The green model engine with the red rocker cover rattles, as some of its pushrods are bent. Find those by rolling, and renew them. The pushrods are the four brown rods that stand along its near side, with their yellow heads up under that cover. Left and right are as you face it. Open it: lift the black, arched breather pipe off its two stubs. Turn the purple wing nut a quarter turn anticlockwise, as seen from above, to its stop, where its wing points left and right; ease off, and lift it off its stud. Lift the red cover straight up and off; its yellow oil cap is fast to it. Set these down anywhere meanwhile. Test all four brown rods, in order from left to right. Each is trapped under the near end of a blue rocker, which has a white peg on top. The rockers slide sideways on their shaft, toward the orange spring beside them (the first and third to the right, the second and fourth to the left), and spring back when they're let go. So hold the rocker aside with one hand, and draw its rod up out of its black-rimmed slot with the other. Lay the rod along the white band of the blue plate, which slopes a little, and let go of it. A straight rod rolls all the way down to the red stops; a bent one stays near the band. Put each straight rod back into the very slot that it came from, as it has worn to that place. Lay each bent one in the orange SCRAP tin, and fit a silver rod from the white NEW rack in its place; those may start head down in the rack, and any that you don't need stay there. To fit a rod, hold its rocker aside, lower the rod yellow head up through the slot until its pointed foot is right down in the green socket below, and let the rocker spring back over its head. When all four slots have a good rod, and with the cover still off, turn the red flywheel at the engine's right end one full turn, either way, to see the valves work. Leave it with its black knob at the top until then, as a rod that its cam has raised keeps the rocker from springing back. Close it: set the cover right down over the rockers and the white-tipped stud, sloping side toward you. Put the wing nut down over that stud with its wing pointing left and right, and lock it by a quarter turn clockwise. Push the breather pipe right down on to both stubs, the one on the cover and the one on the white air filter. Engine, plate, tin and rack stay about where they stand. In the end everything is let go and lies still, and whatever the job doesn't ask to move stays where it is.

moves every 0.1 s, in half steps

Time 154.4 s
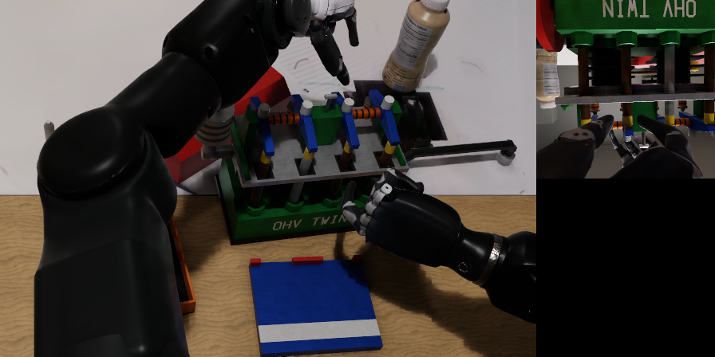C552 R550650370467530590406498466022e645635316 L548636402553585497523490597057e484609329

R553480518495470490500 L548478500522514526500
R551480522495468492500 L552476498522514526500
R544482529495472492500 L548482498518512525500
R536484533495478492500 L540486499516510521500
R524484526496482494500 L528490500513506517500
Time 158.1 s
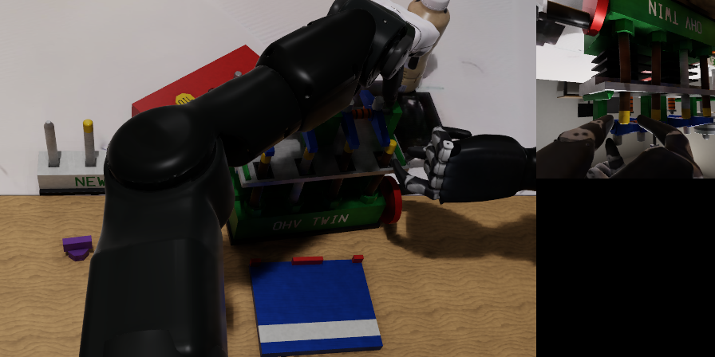C552 R560647379437545564429500430022e647616323 L563640397523597511546479586057e495608330

L480506501
L480506501
L476506500
L474506498e482518495
L478506500e488518495
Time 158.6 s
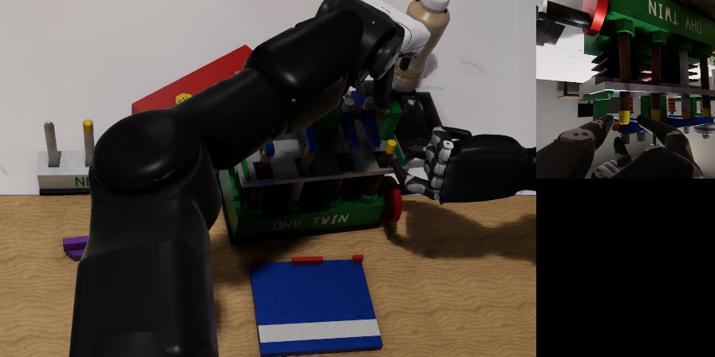C552 R560647379437545564429500430022e647616323 L560640396523597511547479586057e492610330

L486506501
L488506503
L488506503
L488506503
L488506503
L490504503
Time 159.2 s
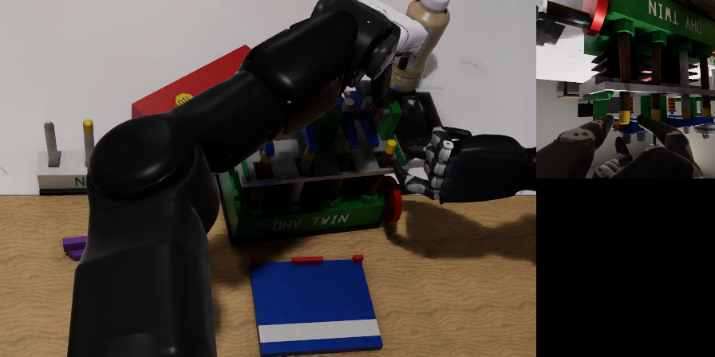C552 R560647379437545564429500430022e646616323 L560640396523597510547480586057e492611330

L492504503
L492502503
L494502504
L494502504
L496502504
L496502504
L496502502
L496502502
L496502504
L496502502
L496502502
L496502502
R495504508 L496502502
R489508513 L496502502
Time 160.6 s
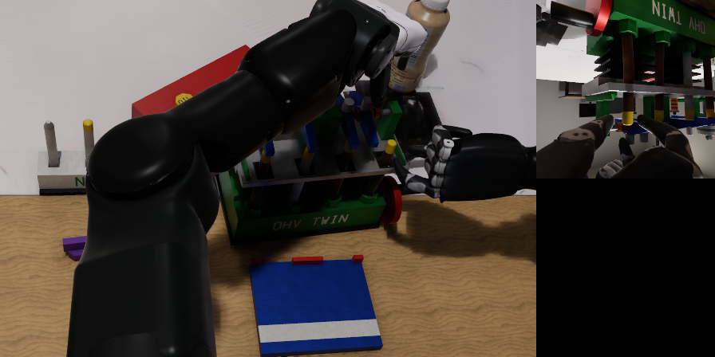C552 R561647380438545565428500431022e646616324 L559640396523597510547480586057e492611330

R485508513 L496502502
R483506509 L496502502
R488504505 L496502502
R489504507 L496502502
R489506507 L496502502
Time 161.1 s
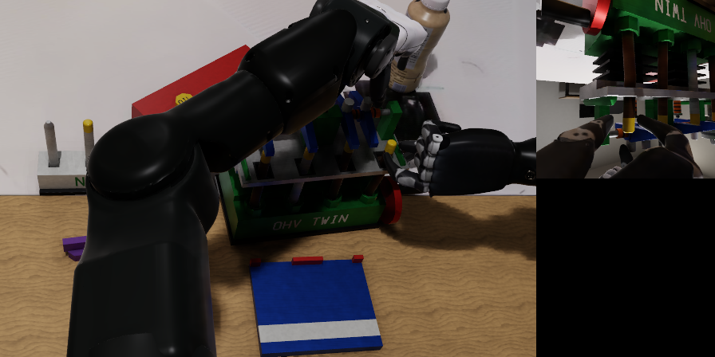C552 R559649382438545564428500431022e643617325 L559640396523597510547480586057e492611330

R490506505 L496502502
R490504503e487492509 L496502502
R492502503e489490509 L496502502
R494500504502498498475 L496502502
R496498502502498500475 L496502502
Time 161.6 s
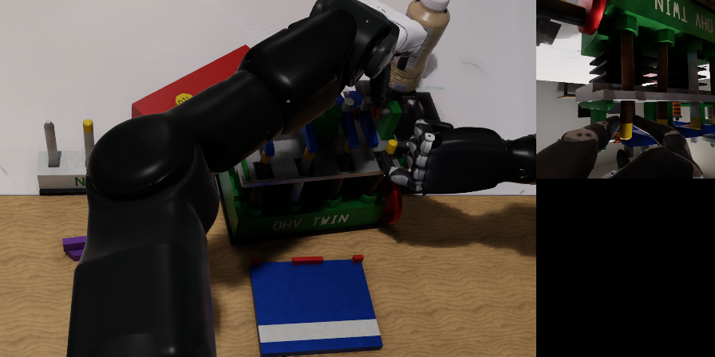C552 R557649383438545564428500430011e641616327 L559640396523597510547480586057e492611330

R498500502500498500493 L496502502
R498500500500500500493 L496502502
R500500500500500500493 L496502502
L496502502
L496502502
L496502502
L496502502
L496502502
L496502502
L496502502
L496502502
L496502502
L496502502
L496502502
L496502502
L496502502
R502494498502500500493 L496502502
R504488496506500502493 L496502502
R504476498506500502493 L496502502
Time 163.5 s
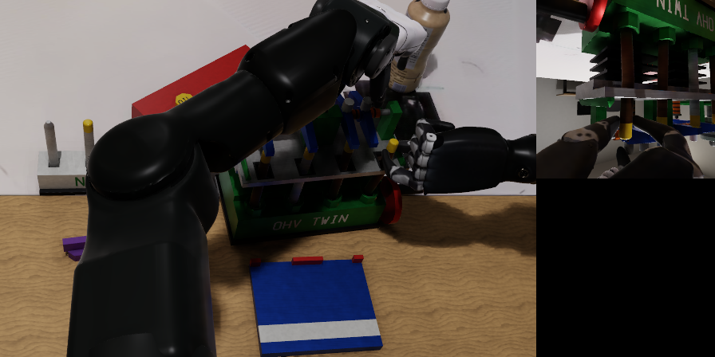C552 R557648383437543565429501430011e641616327 L559640396523597510547480586057e492611330

R504466498 L496502502
R504452498 L496502502
R502440500 L496502502
R502426500 L496502502
R500418502 L496502502
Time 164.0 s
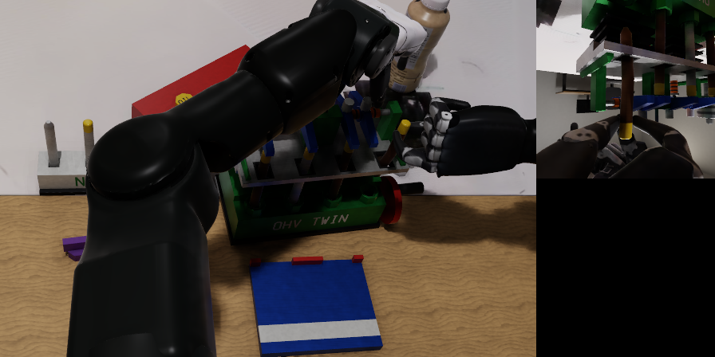C552 R558637382437543564429501430011e644610326 L559640396523597510547480586057e492611330

R500412504 L496502502
R498410504502500498493 L496502502
R501444486491512507493e523456490 L496502502
R504474470485522517493e540482475 L496502502
R511512459479524514493 L496502502
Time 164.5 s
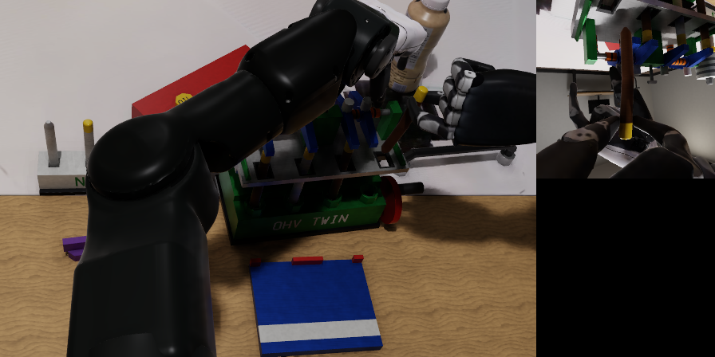C552 R557624380440544567423490437011e648602324 L559640396523597510547480586057e492611330

R511524459475526516493 L496502502
R505530460473526518493 L496502502
R501534460473524518493 L496502502
R499540462473524516493 L496502502
R495542462471524518493 L496502502
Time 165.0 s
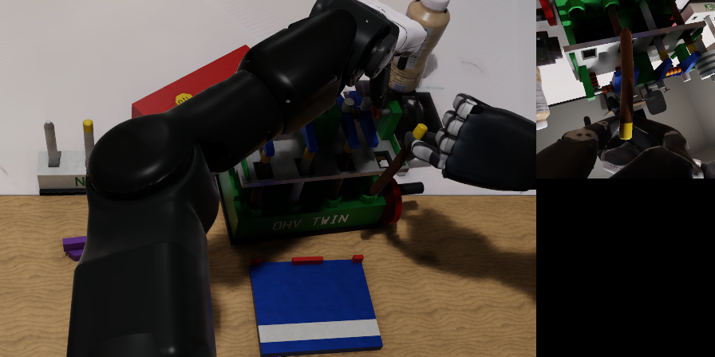C552 R558631372449551570414466462011e654610319 L559640396523597510547480586057e492611330

R493544461471524518493 L496502502
R493546463471524516493 L496502502
R489546463469524518493 L496502502
R489546465469524518493e490590475 L496502502
R489548465469522518493e486600469 L496502502
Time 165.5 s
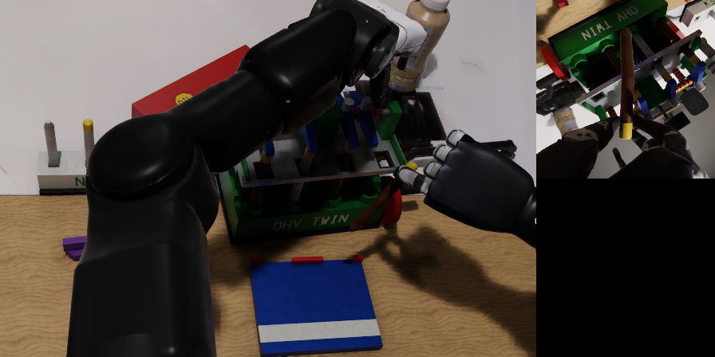C552 R558640367458560568414449492011e654624315 L559640396523597510547480586057e492611330

R489552463466522520493 L496502502
R489554463467522518493 L496502502
R489546465467522518493e471590462 L496502502
R489542465469522518493e465600453 L496502502
R489546463466522520493 L496502502
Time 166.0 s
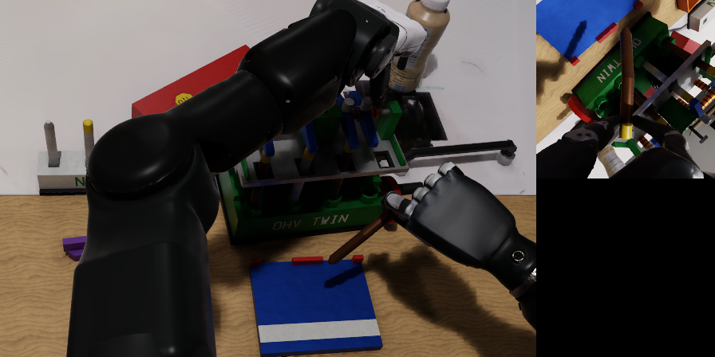C552 R558652360462571559424440524011e648645306 L559640396523597510547480586057e492611330

R489550463464522519493 L496502502
R488544467466524520493e441604429 L496502502
R489542465466524520493e432602423 L496502502
R487544461466522522493 L496502502
R487542463466522522493 L496502502
